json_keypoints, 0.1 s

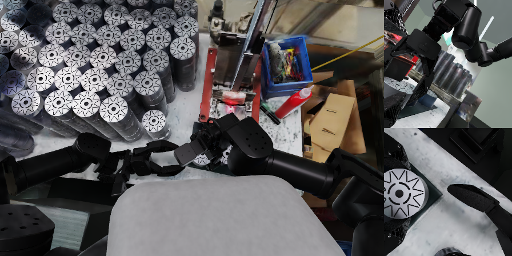R 278 13 27, -15 17 -97, 75 67 1, 75. L 251 62 112, 26 -95 15, -46 -26 -85, 92. Camera 147 20 849, 26 5 -96, 18 -98 0
{"right": {"points": [295.6, -7.7, 144.0, 242.7, -19.1, 26.8, 313.7, 44.5, 27.2]}, "left": {"points": [219.3, 176.9, 94.6, 225.0, 48.0, 64.3, 276.9, 76.9, 159.8]}}

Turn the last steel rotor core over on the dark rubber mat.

{"right": {"points": [305.8, -23.0, 154.6, 251.9, -9.4, 41.3, 311.6, 39.9, 45.4]}, "left": {"points": [219.4, 176.8, 94.6, 225.1, 47.9, 64.4, 276.9, 76.9, 159.8]}}
